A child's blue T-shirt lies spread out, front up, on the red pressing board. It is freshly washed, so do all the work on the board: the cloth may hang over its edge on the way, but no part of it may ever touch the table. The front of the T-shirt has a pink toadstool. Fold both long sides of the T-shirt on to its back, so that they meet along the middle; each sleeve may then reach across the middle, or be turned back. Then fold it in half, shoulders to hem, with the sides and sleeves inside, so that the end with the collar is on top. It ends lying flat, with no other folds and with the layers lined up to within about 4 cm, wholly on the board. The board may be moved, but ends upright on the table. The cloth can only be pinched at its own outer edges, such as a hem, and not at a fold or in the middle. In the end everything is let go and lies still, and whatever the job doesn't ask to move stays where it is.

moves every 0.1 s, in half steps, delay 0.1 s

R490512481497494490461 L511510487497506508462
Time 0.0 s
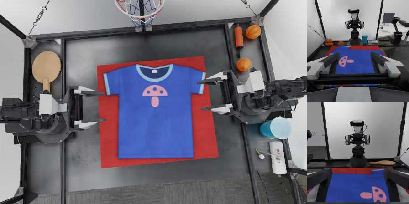C580 R534661285401499489511498401081 L456664277600504508508499400080

R482524462494488479461 L521520474492510515462
R471538427489476465475 L535536447489518529475
R466544400486470454493 L545540426487524535493
R473556385487468446500 L543548410486526543500
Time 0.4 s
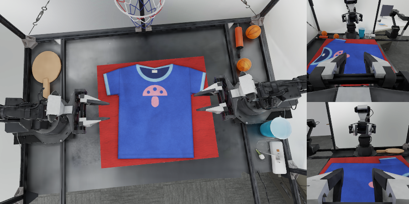C580 R531669278403515481518491402043 L460671272598517502503493400043

R482562378490468443500 L539552407486526545500
R496566375494474441500 L530556400487524547500
R506568376498476441500 L522560396489524547500
R511574389515486445500 L516566397499520550500
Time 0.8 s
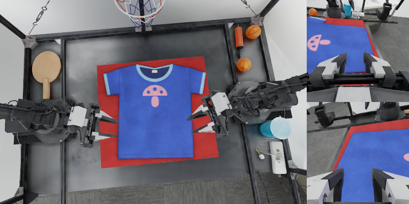C580 R529686255423552463527473407042 L466685254586548482491481402042

R510578398523496446500 L512572401505514553500
R502568416534510461500 L512566417518504546500
R493556429539518474500 L513558431523496536500
R486528440535520495500 L517538449526494523500
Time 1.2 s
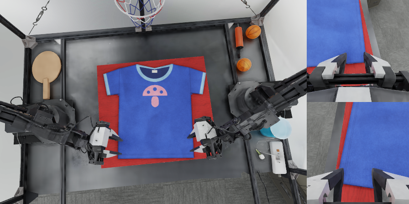C580 R530702241442578479511482402042 L467700239565575484497482402042

R479510450527520507500 L522522462525492511500
R480492460519512514500 L521506474520492502500
R483484466513508515500 L518494480514496497500
R488480479505504511500 L514486485509500495500
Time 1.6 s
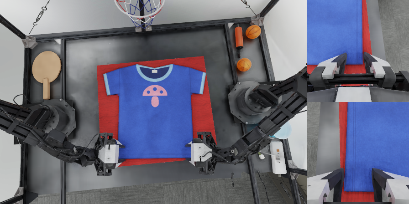C580 R528706235439579496500495400042 L469705235560580497503493400042

R494476483501498508500 L511482491503502494500
R495478487497498506500 L509482495
R497478490497498506500 L509482495
R497478490497498506500 L507482495
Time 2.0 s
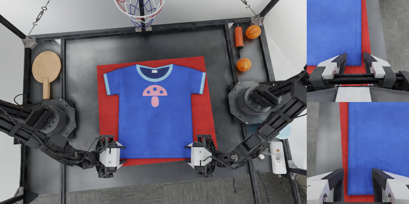C580 R527706234437578499499498400042 L469706234560580499504496400042

R497476490497496506500 L507482493
R499480490498498504500 L507484495
R501484494 L504488498
R500488498 L500490498
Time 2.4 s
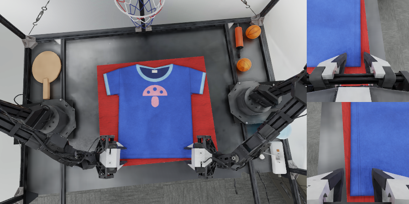C580 R527704233436577498500497400042 L470704234561579498503496400042

R500492498 L500494498
R498496500
hold
hold
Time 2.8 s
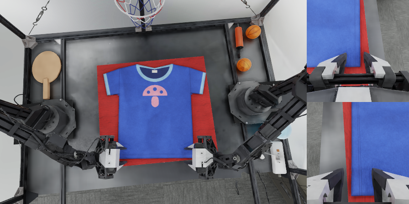C580 R527703233436577498500497400042 L470703234561579498503495400042

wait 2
R501506492 L505504490
R501514486 L510508483
R503518490 L508512485
R503520494 L503514492
R500522498 L502518498
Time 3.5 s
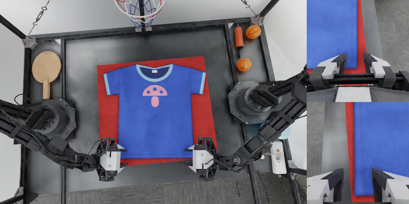C580 R527704231435576497500496400042 L471704231562578498503495400042

R500524500 L500520500
R502528502 L500524500
R504530504 L498526502
R504532504 L496528504
